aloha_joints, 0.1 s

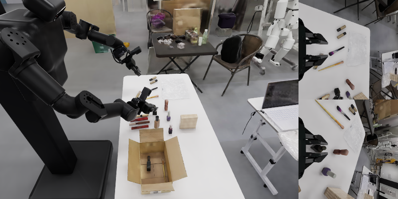R joints -44 -13 84 -57 -56 3 -11, 532 65 67, 64 53 -55, 64 -77 0, 24. L joints 4 62 -13 -116 90 38 46, 418 342 171, 57 5 -82, 8 -100 0, 34. Camera 492 -793 860, 0 77 -64, 100 -1 0
[0.065, 1.078, -0.234, -2.021, 1.576, 0.671, 0.799, 0.32, -0.775, -0.222, 1.463, -0.995, -0.985, 0.044, -0.192, 0.22]

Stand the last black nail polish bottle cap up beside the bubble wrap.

[0.065, 1.078, -0.234, -2.021, 1.576, 0.671, 0.799, 0.32, -0.778, -0.248, 1.464, -1.046, -0.990, 0.057, -0.208, 0.24]
